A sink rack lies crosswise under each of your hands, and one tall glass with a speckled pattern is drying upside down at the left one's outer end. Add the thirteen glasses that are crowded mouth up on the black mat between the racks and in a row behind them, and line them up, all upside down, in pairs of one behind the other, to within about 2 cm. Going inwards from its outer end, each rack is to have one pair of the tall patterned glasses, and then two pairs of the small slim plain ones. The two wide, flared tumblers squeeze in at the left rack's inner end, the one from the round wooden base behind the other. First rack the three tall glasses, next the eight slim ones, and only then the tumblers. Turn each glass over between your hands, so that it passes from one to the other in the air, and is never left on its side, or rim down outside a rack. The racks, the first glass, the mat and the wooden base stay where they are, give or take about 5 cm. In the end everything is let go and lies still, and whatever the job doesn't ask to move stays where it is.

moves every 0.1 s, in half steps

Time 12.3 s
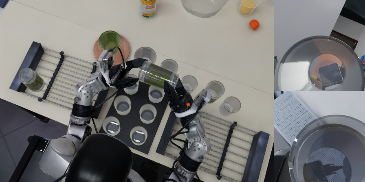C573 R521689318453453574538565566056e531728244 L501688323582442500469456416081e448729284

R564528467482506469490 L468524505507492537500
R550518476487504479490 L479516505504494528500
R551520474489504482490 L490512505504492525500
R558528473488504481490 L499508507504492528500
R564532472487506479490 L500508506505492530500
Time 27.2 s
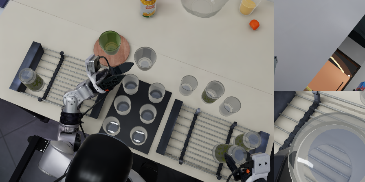C573 R573722268471555579595522520055e549698205 L492691325579442519470436430082e440732277

R530492476492506476490
R528492479492506476490
R525492482492506476490
R525492482492506476490e495476485
R523492484494506478490e494478486
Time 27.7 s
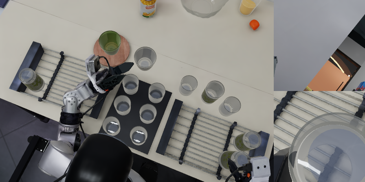C573 R576724264480565574598510517055e548696203 L492691325579442519470436430082e440732277

R519488488495506482490
R518484492498504482490
R521488487494506480490
R521490489495506485490
R518488492500506489490
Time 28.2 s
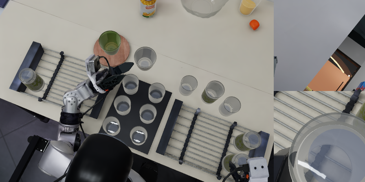C573 R577724263486569571599502516055e547694201 L492691325579442519470436430082e440732277

R517488494501506493490
R515486495501504493490
R515488495500504494490
R515488495500504494490
R513490495
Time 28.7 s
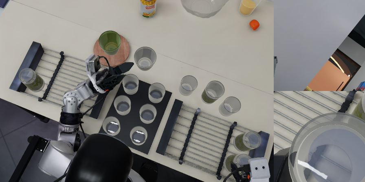C573 R578723262489569571599500515055e547694201 L492691325579442519470436430082e440732277

R508494497
R504496498
hold
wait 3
R501512499
R504522498
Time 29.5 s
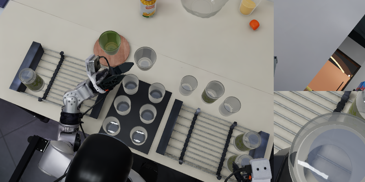C573 R579723262490569572599499514055e547694201 L492691325579442519470436430082e440732277

R507538498
R510548495
R513550495
R514546494
R510536495
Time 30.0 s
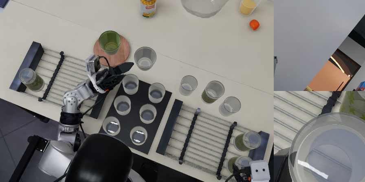C573 R583731261491569571599499514055e547697202 L492691325579442519470436430082e440732277

R504528496
R499518499
R496512502
R496506504
R496504504
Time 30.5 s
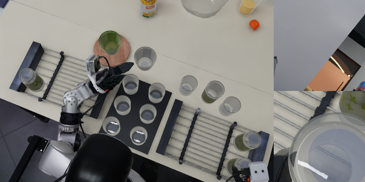C573 R583734260491570571599499514055e547698202 L492691325579442519470436430082e440732277

R497498503501498501517
R497492503501498501517
R497474503501500501515
R494456503
R492442514
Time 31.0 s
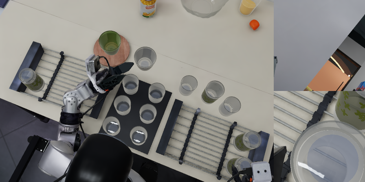C573 R583730260492570571599498513071e547696203 L492691325579442519470436430082e440732277

R492436526504498501500
R490450548506496503500
R488468563507498504500
R486488577506498505509
R483504577503498506509
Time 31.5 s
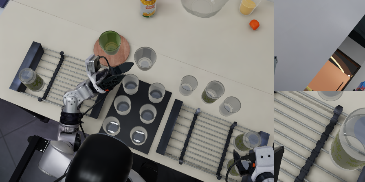C573 R583720271491566574599497515074e551693207 L492691325579442519470436430082e440732277

R482512566502498504505
R481516564
R478516570500500506500
R476512576502498504500
R473518573500500506500
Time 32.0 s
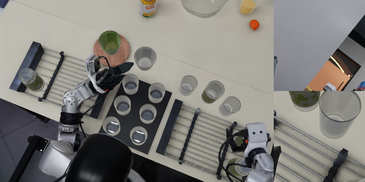C573 R579720290489562577599497516079e556693218 L492691325579442519470436430082e440732277

R473520570499500504500
R472518562
R470520562497498506500
R470518562499500504500
R472516556499500504500
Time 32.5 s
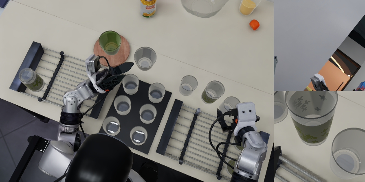C573 R573720304487560579599499517079e558696228 L492691325579442519470436430082e440732277

R478514547499500501500
R480510542
R481508537500498500500
R484504532
R487502529
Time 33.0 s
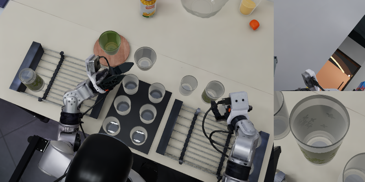C573 R570722313487560579599500517079e558699236 L492691325579442519470436430082e440732277

R488500524501498499500
R488500522
R487498520
R487494523503496500500
R488496522
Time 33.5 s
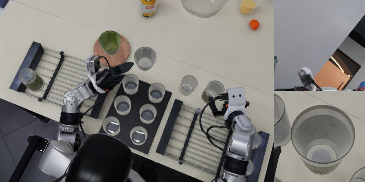C573 R568723316487560579599500516079e557699239 L492691325579442519470436430082e440732277

R489496517
R489494512
R490492510
R490492510
R492492509
R492492509
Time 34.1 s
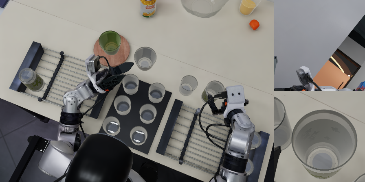C573 R568723318486559579599500517079e557700240 L492691325579442519470436430082e440732277

R493494504
R494496503
R496498502
hold
hold
R496512510
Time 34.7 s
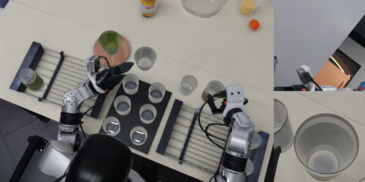C573 R567723318486559579598500518079e557700241 L492691325579442519470436430082e440732277

R495528517 L500502500
R494550527 L501504501499502501500
R497562533 L501506501
R497558530 L502510504
R502548521 L503510506501502501500
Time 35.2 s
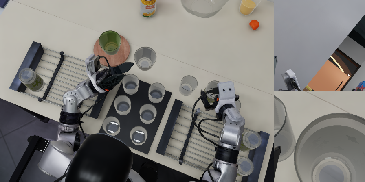C573 R564733324485559579598501518079e554705245 L492692326579442519470435430082e439731278

R506532508 L504514507502502504492
R504518504 L506514508502502504492
R504508501 L506516508500502503495
R501506499 L506516508
R500506500500500500460 L506516508501502501500
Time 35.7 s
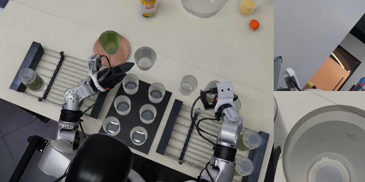C573 R565736325486559580598500518073e553706246 L492695327581444517470435430074e439731279

R500504500500500500460 L505516510
R500500500500500500460 L505516510502502504500
R500494497500500500460 L503516508
R500470497500500500460 L504512507502502504500
R500444497501500501460 L504512507
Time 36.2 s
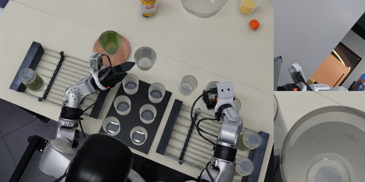C573 R565736325486560579598500518061e553706246 L493698329582445516470435431074e439730281

R493418496509498511490 L503508506
R482402499519494521490 L503508506501502501500
R483428501516494518490 L503504503
R476436497521494525490 L503502503
R471442490524492530490 L501502501501502501500
